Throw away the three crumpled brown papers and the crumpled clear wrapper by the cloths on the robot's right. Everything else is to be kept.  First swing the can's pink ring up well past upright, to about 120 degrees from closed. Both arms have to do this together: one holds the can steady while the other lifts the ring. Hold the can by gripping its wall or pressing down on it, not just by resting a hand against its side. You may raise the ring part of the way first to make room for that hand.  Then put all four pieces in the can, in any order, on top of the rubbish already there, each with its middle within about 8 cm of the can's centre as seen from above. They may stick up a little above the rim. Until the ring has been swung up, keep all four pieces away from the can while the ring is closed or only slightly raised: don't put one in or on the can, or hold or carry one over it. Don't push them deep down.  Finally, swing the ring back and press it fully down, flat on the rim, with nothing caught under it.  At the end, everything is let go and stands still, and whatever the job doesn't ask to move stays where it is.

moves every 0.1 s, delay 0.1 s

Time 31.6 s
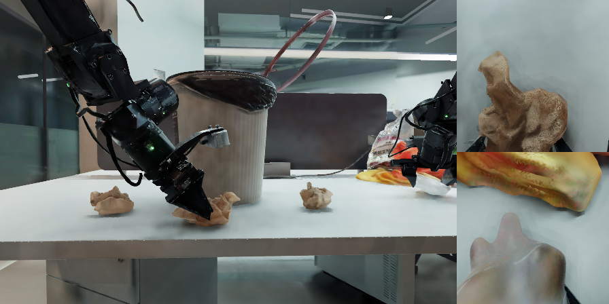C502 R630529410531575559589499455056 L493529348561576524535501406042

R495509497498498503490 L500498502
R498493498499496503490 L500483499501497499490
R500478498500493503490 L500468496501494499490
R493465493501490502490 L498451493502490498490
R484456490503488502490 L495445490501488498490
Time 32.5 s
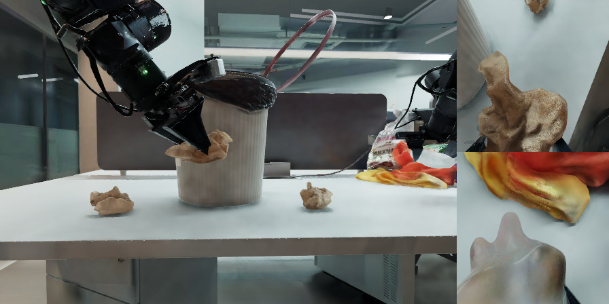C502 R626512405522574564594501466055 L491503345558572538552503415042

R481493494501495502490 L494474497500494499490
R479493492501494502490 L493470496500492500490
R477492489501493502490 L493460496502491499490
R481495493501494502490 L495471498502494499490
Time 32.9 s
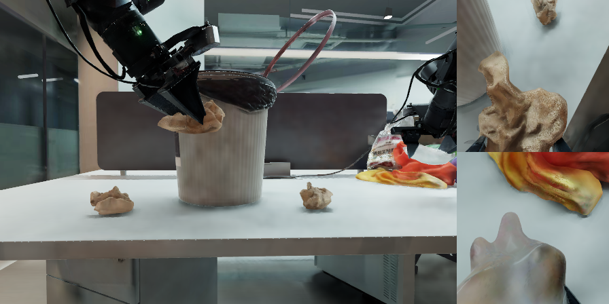C502 R620509402519573565595501470055 L489492344555572543559502419042

R481495494501495502490 L494475498500494500490
R479495491501494502490 L494470498500492500490
R477493489501494502490 L494460498501491499490
R482494494501495502490 L495471499501494499490
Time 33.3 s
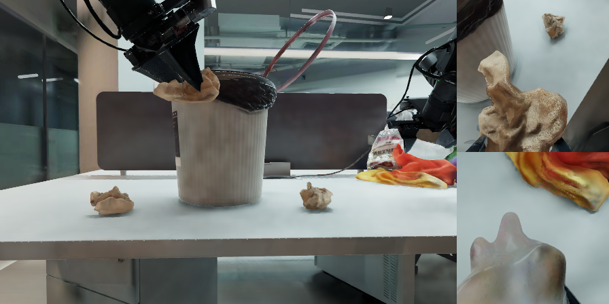C502 R615506398517573567596502474055 L487480343552570548566503425042

R479495493501494502490 L495474501500493500490
R475494488501493502490 L496470503500492500490
R476493488501493502490 L498468505501492500490
R474490489502493502490 L498472512501491500490
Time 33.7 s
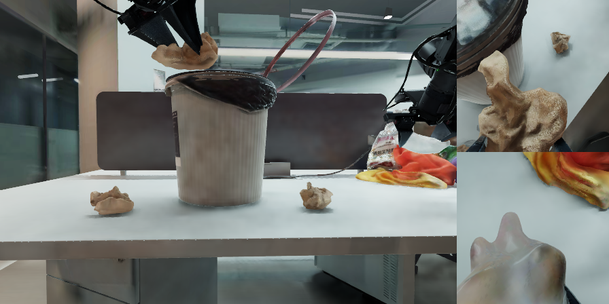C502 R609502395514572569598502478055 L487468344550568553572502430042

R471490487501492502490 L497473518500490500490
R475493489501493502490 L497480516501492500490
R474493488501493502490 L495488522501492500490
R470493484500492502490 L495494531500491500490
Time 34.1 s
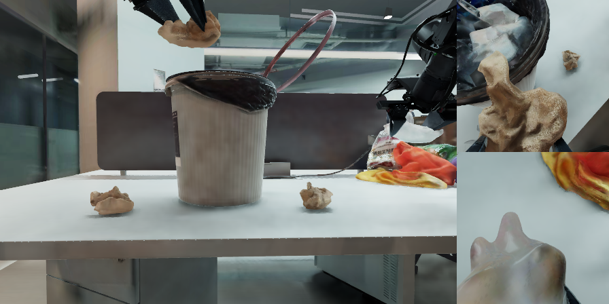C502 R601497391509569571599503485055 L487458350545567559578502437042

R466488482501492502490 L494497538501490499490
R464487482501491503490 L495498538502491499490
R465489481500491503490 L496497538502491499490
R465490481499491503490 L496495539503491499490
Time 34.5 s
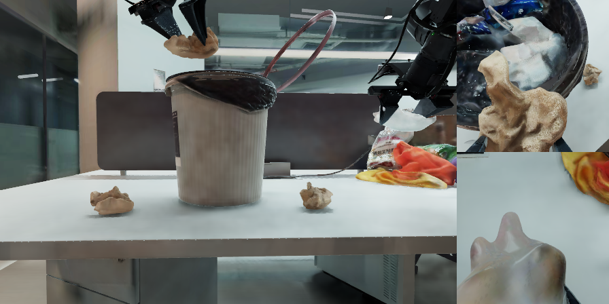C502 R590490385504567574600503492055 L486459363539567563584501446042

R466489481500491502490 L495495539503491499490
R465489481500491502490 L495496539502491499490
R466488482499491502490 L495496539502491499490
R466488482499491502490 L495498538502491499490
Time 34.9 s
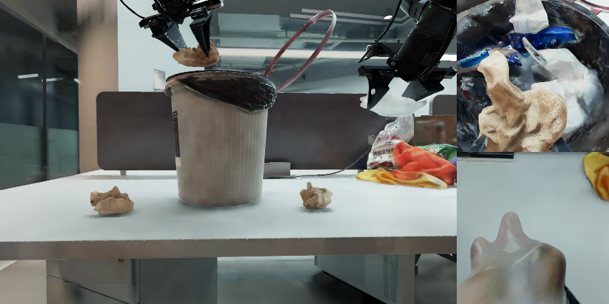C502 R579483378497565576600504501055 L485458378533565568589501455042

R467488482499492502490 L495504535501492499490
R467487482500492502490 L496509533501493499490
R468488483499492502490 L498515527501494500490
R469488483499492502490 L500517522501496500490
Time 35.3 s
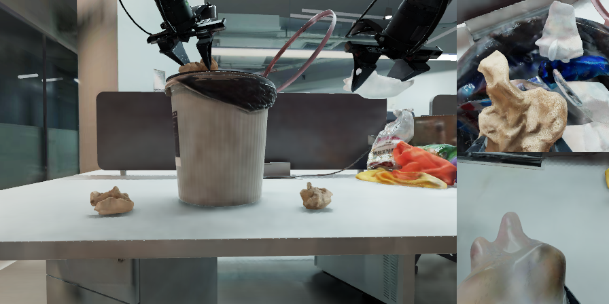C502 R567475372489563577599504511055 L485461391528565571593500463042

R469486484499493502490 L502517518502498500490
R469484484500493502490 L502517516
R469483485500493501490 L500510510502499500527
R469485485499492501490 L499502505502499500527
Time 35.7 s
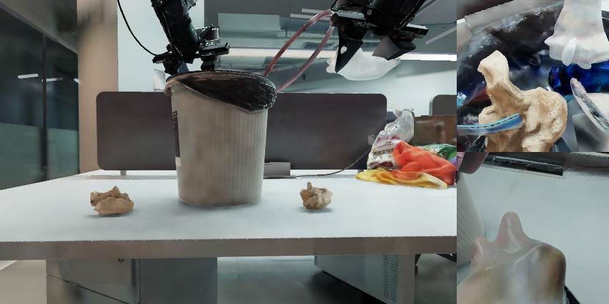C502 R556467367483562577598504519055 L486470397527565571594500465043

R469485484499492501490 L499495502502499500522
R469485484499493501490 L499495502
R469485485499493501490 L495483493
R469485485500493501490 L492472484500500501500
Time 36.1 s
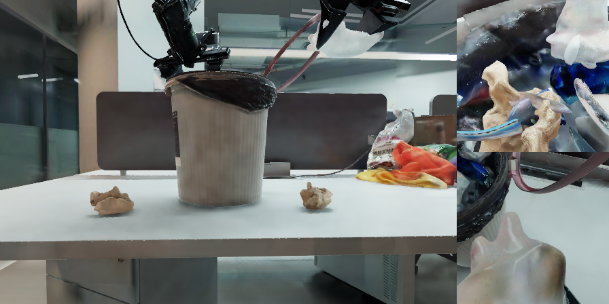C502 R545459362476560576596503528055 L486471397526565571594500465066

R468486488500492501490 L489465476
R467486491500492501490 L487464472500500501500
R478495495498494501490 L491478481
R477501503498493501490 L488489479
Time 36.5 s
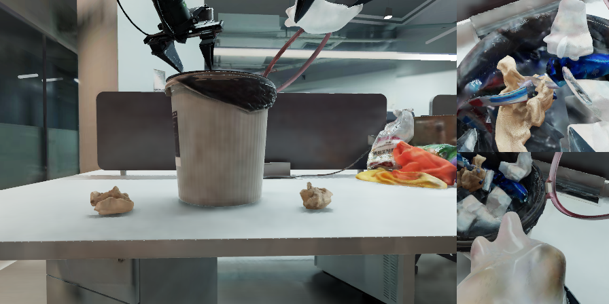C502 R534450358469557576593503536055 L483460390527565571594500465066

R470501510499491501490 L484492474499499501500
R466502519500489501490 L481491470500500501500
R468504526500489501490 L480493469500500500500
R473508530500490500490 L481503471500500500521
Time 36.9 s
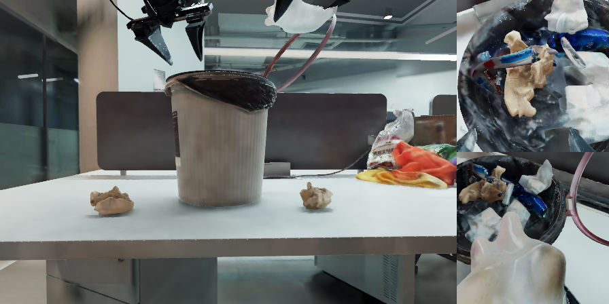C502 R525449363463556574590503543055 L477458379526568569594500465066

R476510531501490500490 L483509473500500500521
R478511532501490501490 L485513477500500501511
R479511533501491501490 L487516479
R478511532501491501490 L487520480501500500500
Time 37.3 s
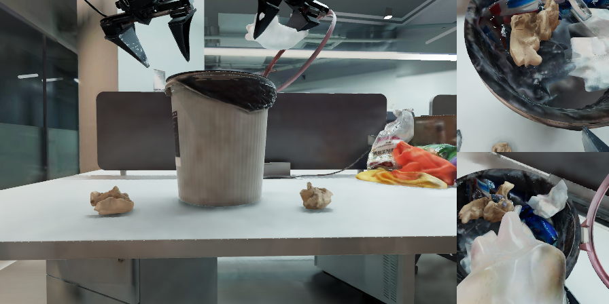C502 R518451376457555571586502551055 L470464368525570567594500465086

R478512532501490501490 L487520481501500500500
R478512532501490501490 L488520483501501500500
R478513531500490501490 L488521483501501501500
R480518528500491501490 L487522484500501501500
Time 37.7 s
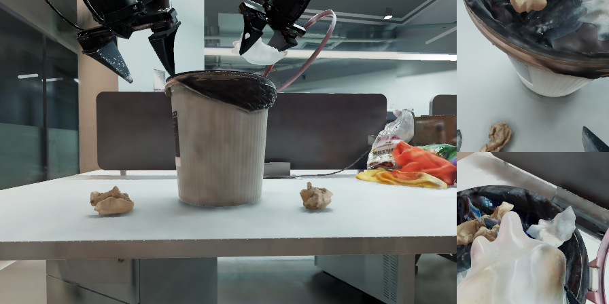C502 R512454389451553569582500558055 L466474359525572565593499464086

R480522525499492501490 L487523485
R482526520499494501490 L487525488
R484528515499495501490 L487525489501500500500
R485527510499495501490 L486525492500501500500
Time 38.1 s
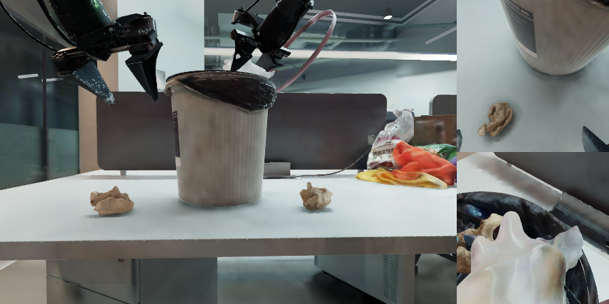C502 R507461399448552567579500561055 L460485352525573563593499464086

R485529508499496501490 L486526493
R488521503499496501534 L486527495501501501500
R491512501499497501534 L487526497501501501500
R494510498498497500527 L492515500
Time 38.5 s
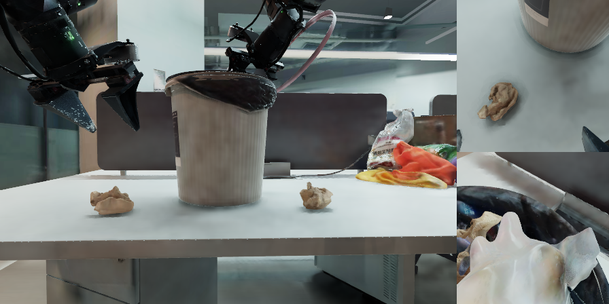C502 R505467403446551567578500563070 L454497349524575561593499464086

R494509498498497501508 L493512501501501500500
R494508498498497501500 L493512502
R494508498498497501500 L492515500
R495507498498497501500 L495512501
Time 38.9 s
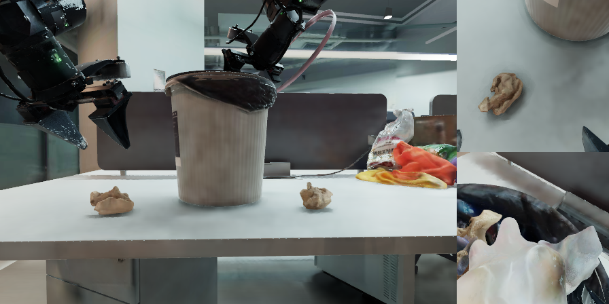C502 R504467403446552567578500563087 L451504348525575561593499464086

R494507498498497501500 L496509501501501501500
R494507498498497501500 L496507502
R494507497498497500500 L496507501
R494507497498497500500 L496507501
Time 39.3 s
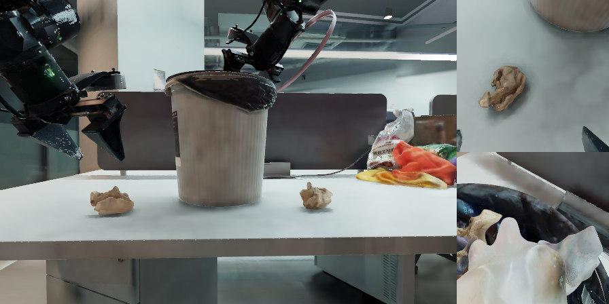C502 R504467403446552567578500563087 L450508348525575561593499463086

R495508497498497501500 L497506501
R495508498498497501500 L497506501500500501500
R495508498498497501500 L497505501
R495506498498497501500 L497503501
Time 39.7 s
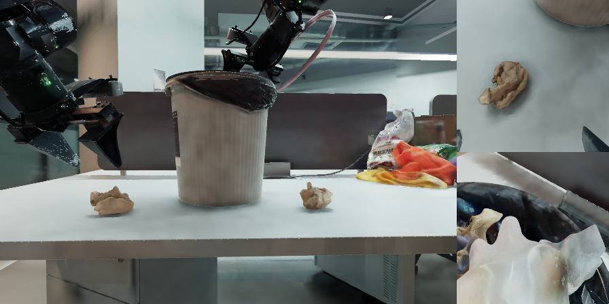C502 R504468403446552567578500563087 L449510347525576561593499463086

R495505498498497501500 L499501501
R495506498498497501500
R495508497498497501500
R495508497498497500500
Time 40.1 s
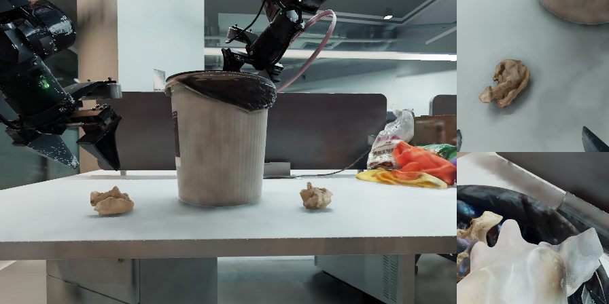C502 R504467403446551567578500563087 L448511347524576560593499463086

R495507497498497501500
R495506498498497501500
R495506498498497501500
R495506497498497501500
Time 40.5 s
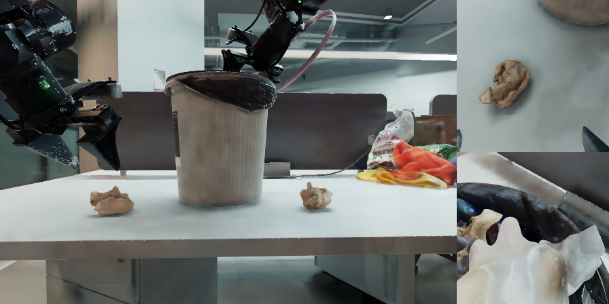C502 R504468403446552567578500563087 L448511348524576561593500463086

R496507497498497501500
R495507497498497501500
R495507497498497501500
R495505498498497501500
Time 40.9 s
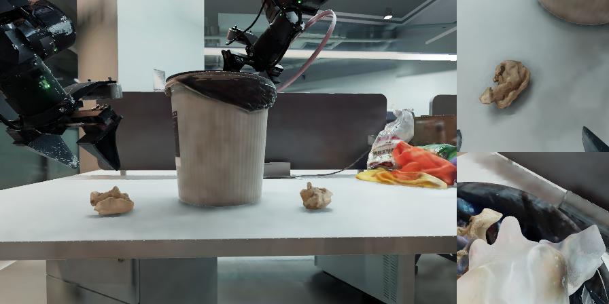C502 R504468403446552567578500563087 L448511348524576561593500463086

R495505498498497501500
R495506498498497501500
R495508497498497500500
R495508497498497500500
